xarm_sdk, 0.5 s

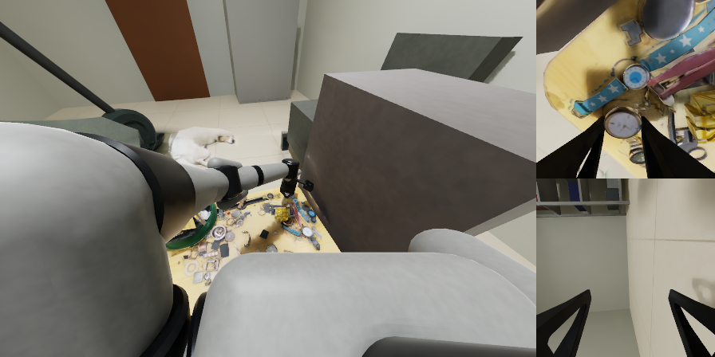R -250 -452 -122, -99 -1 -11, 11 -1 -99, 89. L 539 -44 36, 2 -1 -100, -95 30 -2, 40. Base. Camera 64 59 629, 70 -1 -71, 0 -100 1
right.set_servo_cartesian([-249.7, -451.7, -122.2, -96.1, 0.5, 90.3])
right.set_gripper_position(843)
left.set_servo_cartesian([539.4, -43.9, 35.7, -179.0, -0.1, -107.5])
left.set_gripper_position(376)
base.move(0.0, 0.0, 0.0)

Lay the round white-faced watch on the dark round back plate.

right.set_servo_cartesian([-249.9, -451.7, -122.1, -96.1, 0.5, 90.3])
left.set_servo_cartesian([537.1, -48.1, 41.0, -178.9, -0.1, -107.6])
left.set_gripper_position(314)
base.move(-0.1, -0.1, 0.0)
